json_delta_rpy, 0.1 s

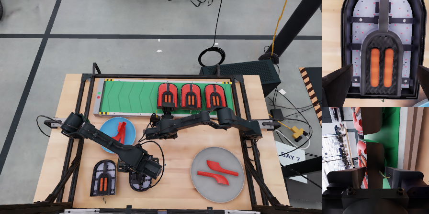R 129 -27 80, 92 -1 -40, -40 7 -91, 41. L -182 103 87, -3 0 -100, 0 100 0, 70. Camera -299 3 1034, 41 1 -91, 1 -100 0

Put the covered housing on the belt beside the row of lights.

{"right": {"position": {"x": -0.1, "y": -0.6, "z": -0.3}, "rotation": {"roll": -0.2, "pitch": 0.1, "yaw": 0.0}, "grip": 0.68}}
